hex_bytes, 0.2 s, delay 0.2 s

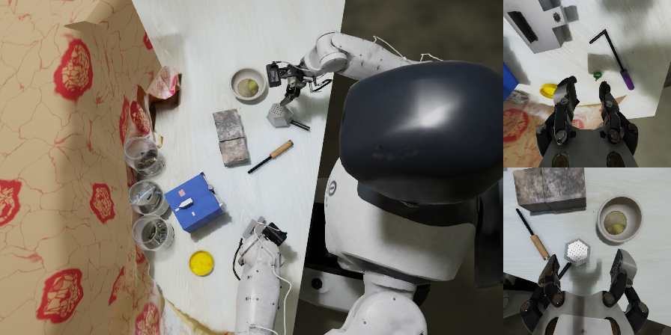R 94 1063 578, -57 82 -8, -15 -1 99, 100. L 4 1129 1, -8 99 -8, 73 1 -69, 39. Camera 1206, 0 96 27, 100 0 0

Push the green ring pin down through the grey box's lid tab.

8008008008008008002A47BC8498277F57F8826ADA
